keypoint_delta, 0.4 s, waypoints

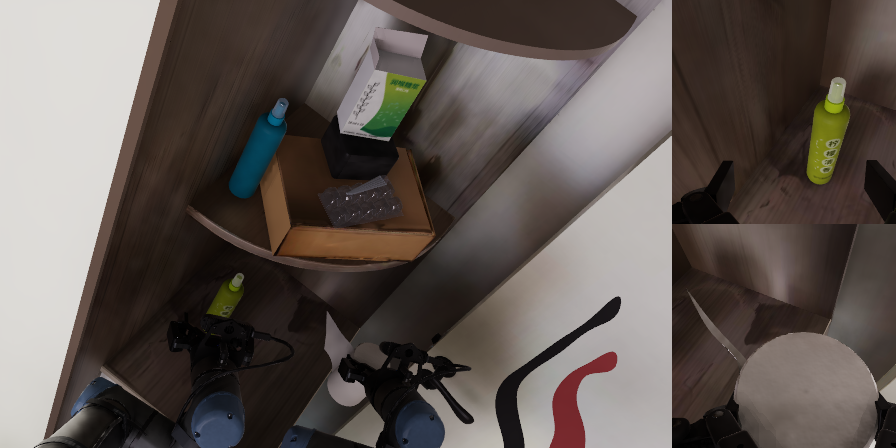R 557 1183 636, 4 71 70, 100 0 -6, 74. L 240 1175 657, 1 54 84, 100 0 -1, 87. Camera 1415, 31 74 60, 92 -38 0

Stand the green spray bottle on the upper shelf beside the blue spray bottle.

R503476489552500500470499498 L514522513503497502494497500
